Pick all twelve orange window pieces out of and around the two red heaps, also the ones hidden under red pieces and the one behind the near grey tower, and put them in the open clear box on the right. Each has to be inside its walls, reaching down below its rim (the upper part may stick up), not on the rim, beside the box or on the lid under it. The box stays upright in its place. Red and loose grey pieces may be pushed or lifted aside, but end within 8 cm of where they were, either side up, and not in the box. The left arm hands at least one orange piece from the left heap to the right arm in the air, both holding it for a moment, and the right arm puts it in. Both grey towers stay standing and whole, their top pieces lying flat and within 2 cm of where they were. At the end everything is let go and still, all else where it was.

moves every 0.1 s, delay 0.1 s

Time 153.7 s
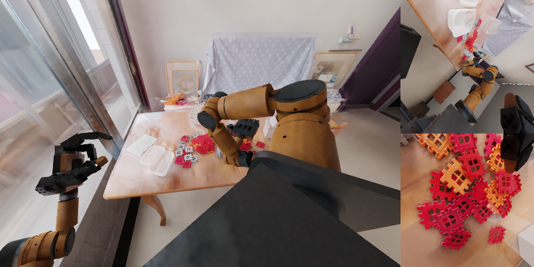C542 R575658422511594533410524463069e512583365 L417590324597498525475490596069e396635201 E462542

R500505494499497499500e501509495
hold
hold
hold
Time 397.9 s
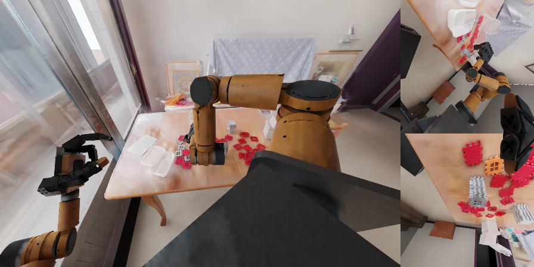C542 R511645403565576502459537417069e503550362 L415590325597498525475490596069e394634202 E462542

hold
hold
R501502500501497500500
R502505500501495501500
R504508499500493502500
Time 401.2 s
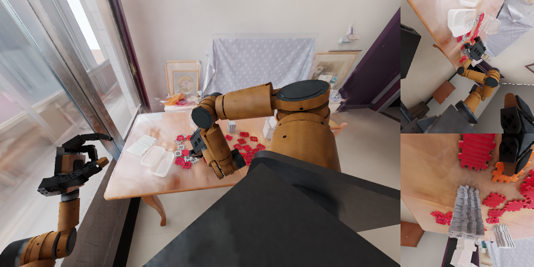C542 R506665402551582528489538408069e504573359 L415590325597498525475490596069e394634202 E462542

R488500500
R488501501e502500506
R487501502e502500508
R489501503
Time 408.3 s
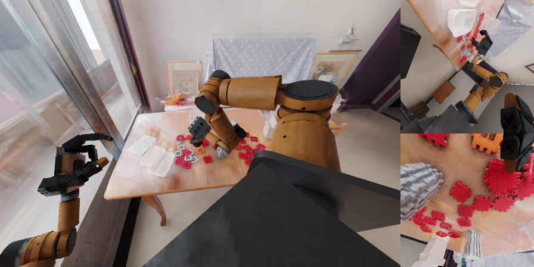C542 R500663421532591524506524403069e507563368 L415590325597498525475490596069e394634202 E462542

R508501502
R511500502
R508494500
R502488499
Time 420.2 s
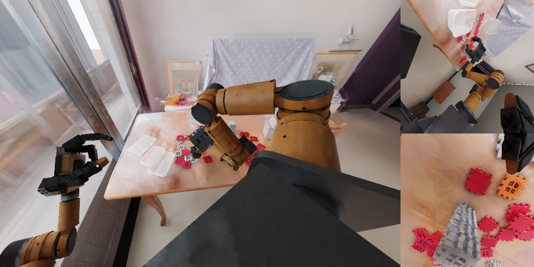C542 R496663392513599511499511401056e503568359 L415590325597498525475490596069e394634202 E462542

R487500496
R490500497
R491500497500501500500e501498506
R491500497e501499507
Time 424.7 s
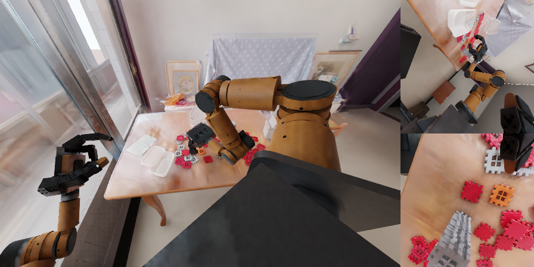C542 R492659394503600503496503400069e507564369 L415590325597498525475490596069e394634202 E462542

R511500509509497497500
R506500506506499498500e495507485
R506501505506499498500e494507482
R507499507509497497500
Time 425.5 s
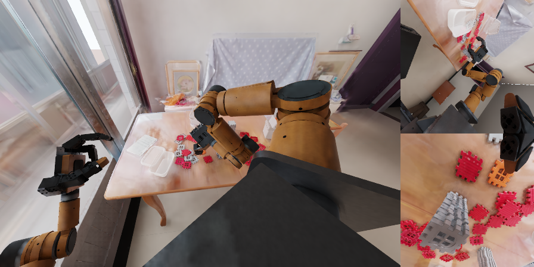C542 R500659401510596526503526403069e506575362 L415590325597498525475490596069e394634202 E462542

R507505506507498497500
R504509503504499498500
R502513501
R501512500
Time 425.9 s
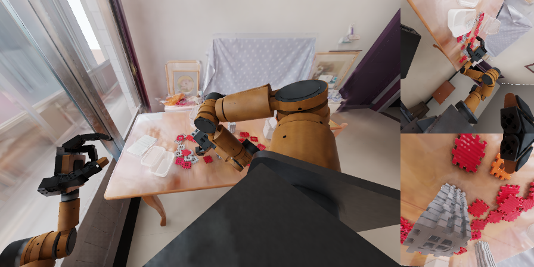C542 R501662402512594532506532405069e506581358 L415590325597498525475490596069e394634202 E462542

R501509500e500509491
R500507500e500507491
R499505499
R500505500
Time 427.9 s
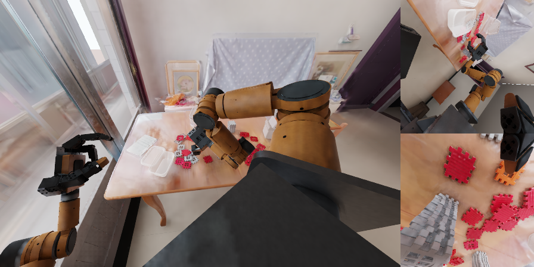C542 R495662402507597523504523403069e505575359 L415590325597498525475490596069e394634202 E462542

R501500496497500502500
R502502496497501501500
R501502496497501501500
R501502495497500502500
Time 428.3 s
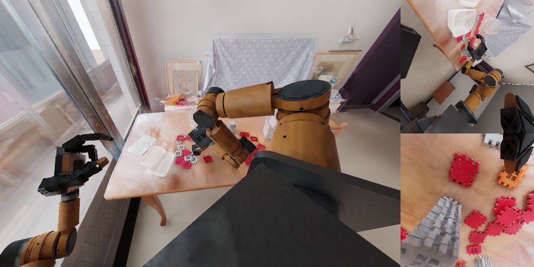C542 R495663400505598519503519402069e505574360 L415590325597498525475490596069e394634202 E462542

R501501496497500501500
R501502497497500501500
R500501497
R501501497498501501500
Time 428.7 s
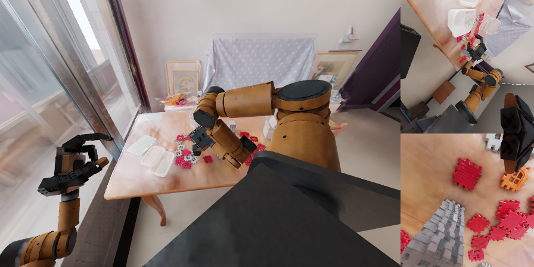C542 R495663398503599515503515401069e505574361 L415590325597498525475490596069e394634202 E462542

R501501497
hold
R500502499499500500500
R500502498498500501500
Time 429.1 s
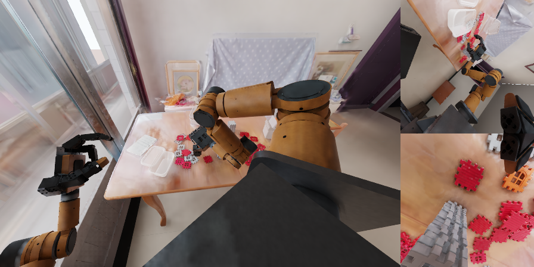C542 R496664397502599513502513401069e505574361 L415590325597498525475490596069e394634202 E462542

R501501499
R501502499
R500502498499500500500
R500502498498500501500
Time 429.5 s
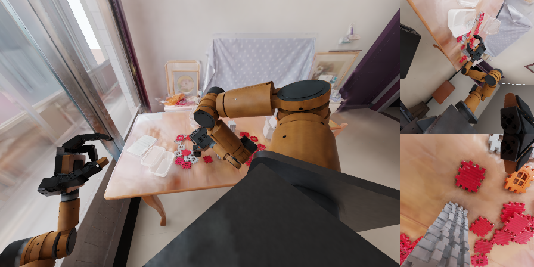C542 R496664396502599511502511401069e506575361 L415590325597498525475490596069e394634202 E462542

R501502499
R501502499e499500496
R500502498499500500500e498499496
R500501498
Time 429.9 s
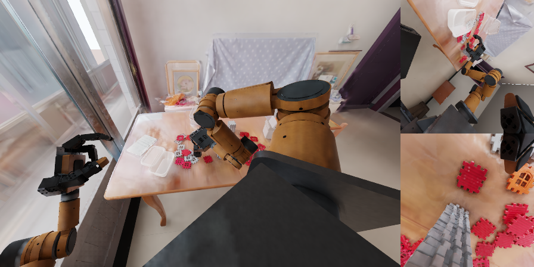C542 R496665396501600510502510400069e505575361 L415590325597498525475490596069e394634202 E462542

hold
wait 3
R500505501
R501510501500501498500
R501509501
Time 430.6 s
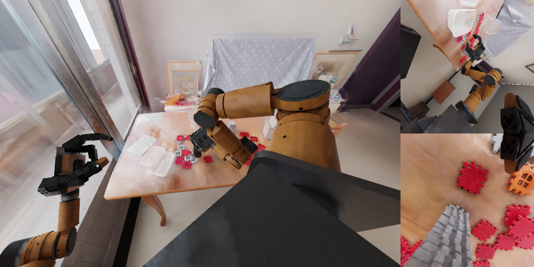C542 R496667396502600510501509400069e506576360 L415590325597498525475490596069e394634202 E462542

R499505500
R500504500
R500503499
R500502499500500500494
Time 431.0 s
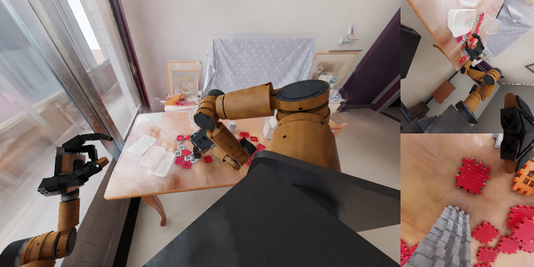C542 R496669396502600509501509400069e506577360 L415590325597498525475490596069e394634202 E462542

R500502500500500500494
hold
R500501500
R501500500500500500494
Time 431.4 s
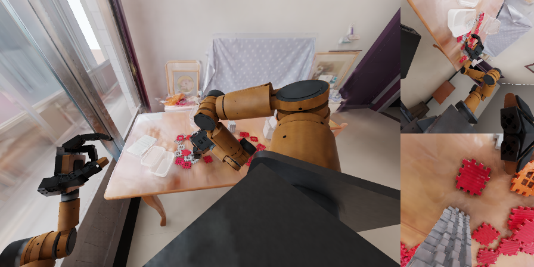C542 R496669396502600509501509400062e506577360 L415590325597498525475490596069e394634202 E462542

R501500500500500500494
hold
hold
hold
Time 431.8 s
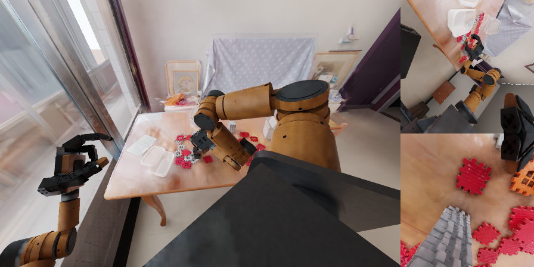C542 R496669396502600509501509400056e506577360 L415590325597498525475490596069e394634202 E462542

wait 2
R500498500
R500496500
R499491500
R499487500
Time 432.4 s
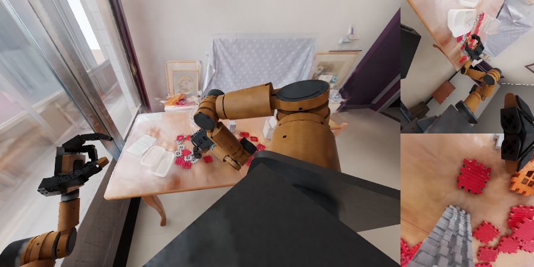C542 R496667396502600509501509400056e505576360 L415590325597498525475490596069e394634202 E462542

R500489500
R500495496500502500500
R500499491500504500500
R499500487500506500500
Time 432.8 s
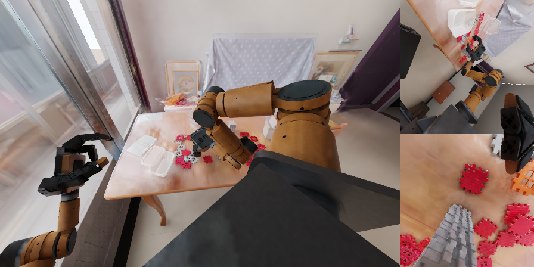C542 R496664394503600509498509400056e504573359 L415590325597498525475490596069e394634202 E462542

R499501486500507500500
R499501486499506501500
R499500486499506501500
R499500486500506500500
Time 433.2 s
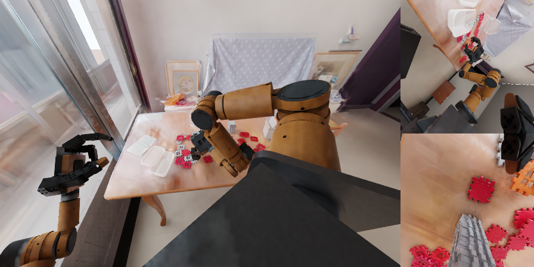C542 R496664388503600509488509401056e503574356 L415590325597498525475490596069e394634202 E462542

R499501485500506500500
R499501488500505500500
R499500489499505500500
R500500489499505500500
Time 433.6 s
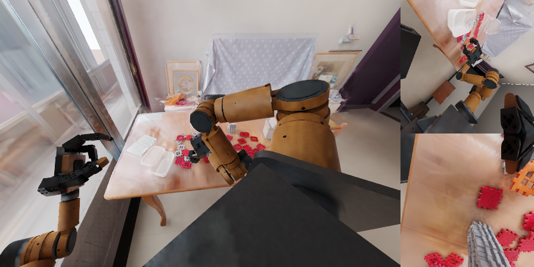C542 R496664383504600508479509403056e502574353 L415590325597498525475490596069e394634202 E462542

R500500489500504501500
R499501490500504501500
R499501494
R499500495500502500500
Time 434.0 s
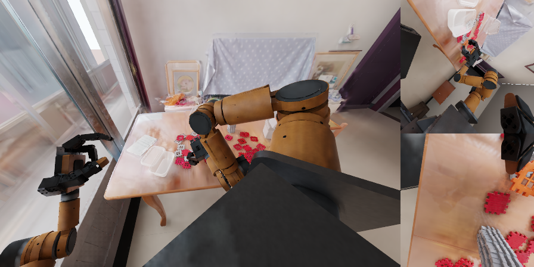C542 R496664380504600508474509404056e502575351 L415590325597498525475490596069e394634202 E462542

R500500494500503500500
R500500493500503500500
R500500495
R499503498
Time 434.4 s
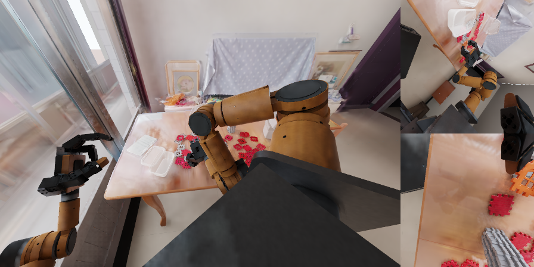C542 R496664377505600508471509405056e501576349 L415590325597498525475490596069e394634202 E462542

R500505500
R500504500
R500504500
R500504500
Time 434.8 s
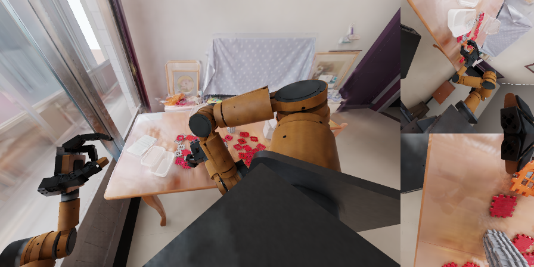C542 R496666377505600508471509405056e501577349 L415590325597498525475490596069e394634202 E462542

R500503500
R500502500500501500514
R500501500500501500514
hold
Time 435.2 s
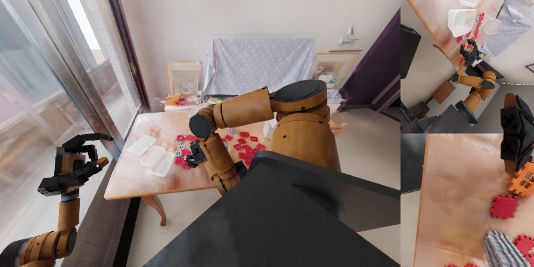C542 R496667377505600508470509405070e502578349 L415590325597498525475490596069e394634202 E462542

hold
hold
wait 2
R502497497498500497500
R505495494495501494500
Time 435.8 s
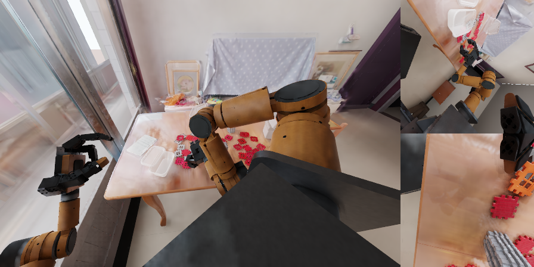C542 R497666377507600507470509405069e501576349 L415590325597498525475490596069e394634202 E462542

R502495497497501497500
R499495500
R500498500
hold
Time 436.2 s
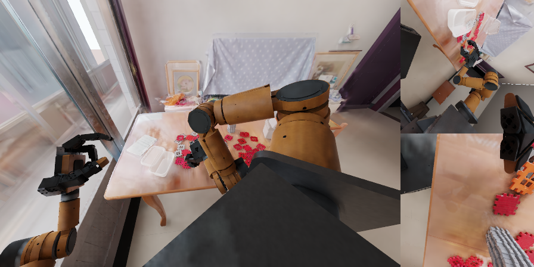C542 R497665376510599504470507405069e501572351 L415590325597498525475490596069e394634202 E462542

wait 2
R500503503495501500500
R500506505490502501500
R500505504494501501500
R500504502
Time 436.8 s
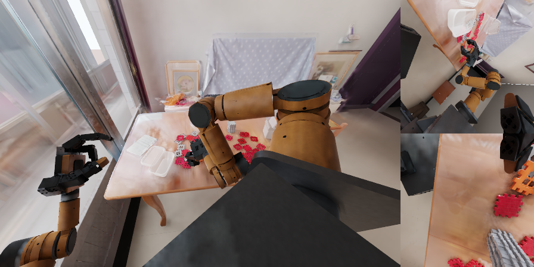C542 R497666377509599495468498405069e501569354 L415590325597498525475490596069e394634202 E462542

R500504500
R500503499
R499502499500500500494
R499502500500500500494
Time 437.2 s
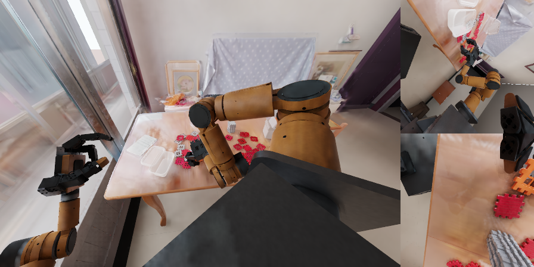C542 R497668377509599495468498405063e502570355 L415590325597498525475490596069e394634202 E462542

Re502505505
Re502505505
R501501500500500500488
R501501500500500500488
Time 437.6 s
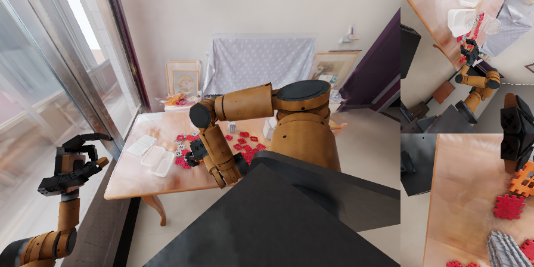C542 R497668377509599495468498405054e502571356 L415590325597498525475490596069e394634202 E462542

hold
hold
hold
hold
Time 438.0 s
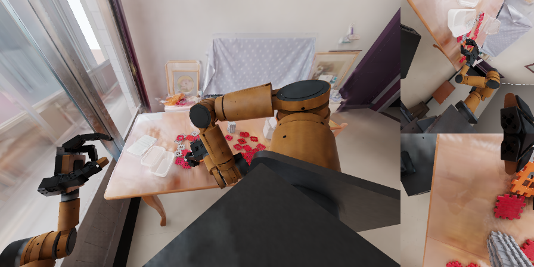C542 R497668377509599495468498405051e502571356 L415590325597498525475490596069e394634202 E462542

hold
R500499500
R500497500
R496494501
R492491503
R490490504
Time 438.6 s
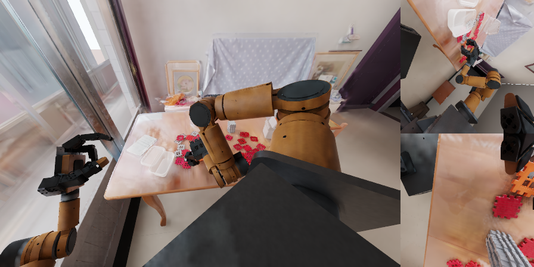C542 R496666377509599495468498405051e502569357 L415590325597498525475490596069e394634202 E462542

R490490503
R491489503
R491489503
R492492503
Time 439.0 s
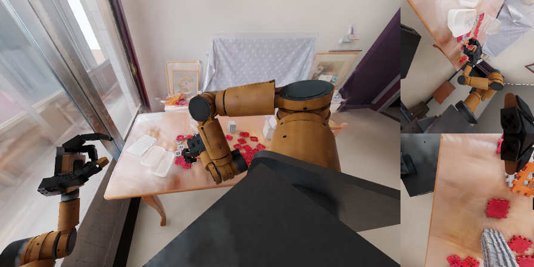C542 R492661379509599495468498405051e502563358 L415590325597498525475490596069e394634202 E462542

R492492503
R491491503
R491490503
R491490503
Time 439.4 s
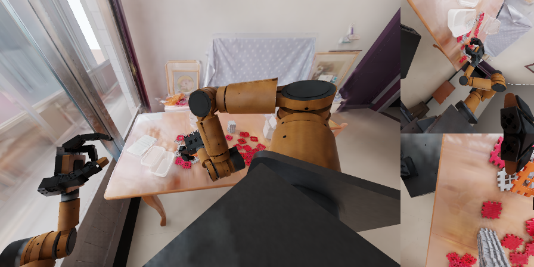C542 R488658380509599495468498405051e502559359 L415590325597498525475490596069e394634202 E462542

R490490504
R490489504
R493491503
R497490501
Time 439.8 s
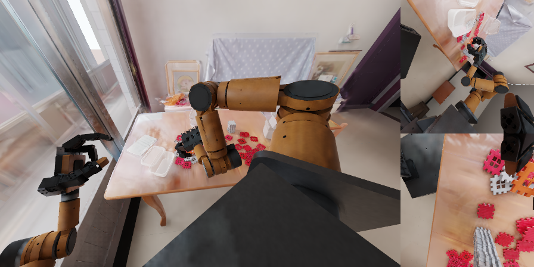C542 R485654382509599495468498405051e502554360 L415590325597498525475490596069e394634202 E462542

R499488500
R499488500e502492505
R500494500
hold
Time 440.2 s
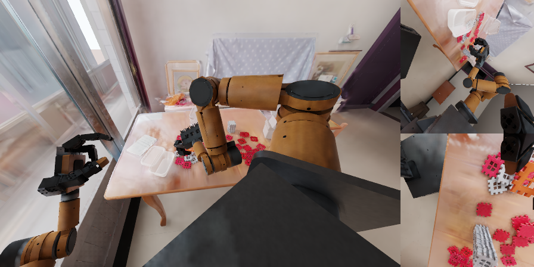C542 R484649381509599495468498405051e503551361 L415590325597498525475490596069e394634202 E462542

hold
hold
R503499507501501499500e500499501
R514497525504505495500e502496505
R529493548508510491500e505493510
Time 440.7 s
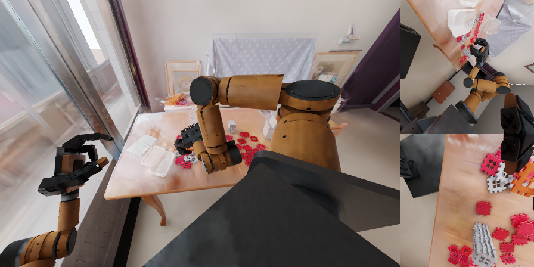C542 R487649386513599497465502406051e504549363 L415590325597498525475490596069e394634202 E462542

R544487568511516488500e508490515
R560478581512521485500e512486520
R576469586512526484500e516482524
R592461584511531484500e520480526
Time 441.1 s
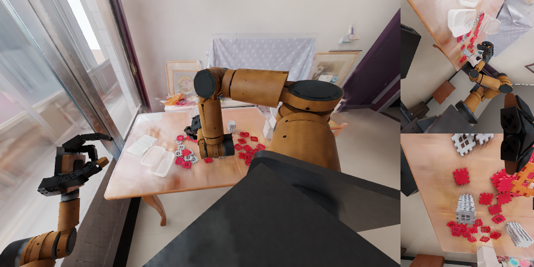C542 R514640419536593506442528424051e509543370 L415590325597498525475490596069e394634202 E462542

R604455573508535486500e524478528
R612453557505539489500e529476529
R616456539502541493500e533476529
R613462522499541498500e537476528
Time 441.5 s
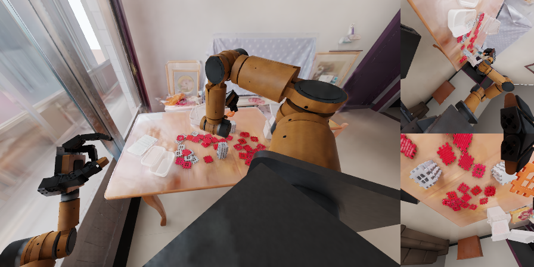C542 R563621444552584485417545468051e521534382 L415590325597498525475490596069e394634202 E462542

R605470506496539503500e540477526
R595480494495537508500e543479524
R583489487495534512500e545482522
R570497484495529515500e545485519
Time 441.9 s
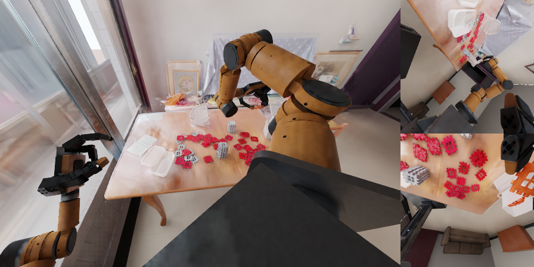C542 R604612441525585454408536515051e538526392 L415590325597498525475490596069e394634202 E462542

R559503483496525517500e544488516
R549507485497520517500e542492513
R540509489498516515500e538495511
R532510491499512513500e533497509
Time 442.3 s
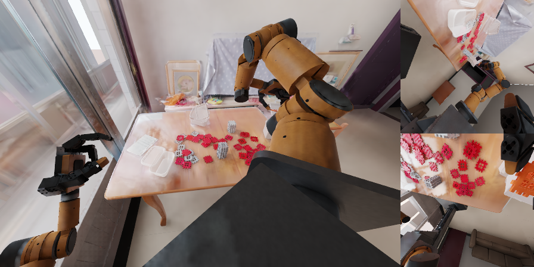C542 R626614434488584446411515542051e555521398 L415590325597498525475490596069e394634202 E462542

R524509493501509511500e527498505
R517506496501506508500e519499503
R510504498500503505500e511500502
R504502499e505500501
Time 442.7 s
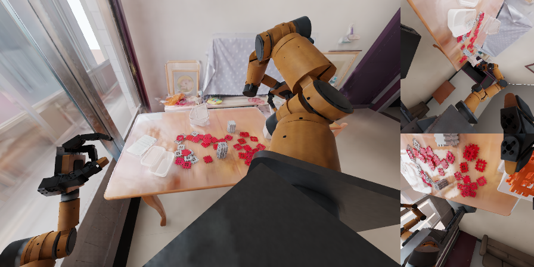C542 R634617432473581448414504551050e564521400 L415590325597498525475490596069e394634202 E462542

hold
hold
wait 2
R499506500
R499512500
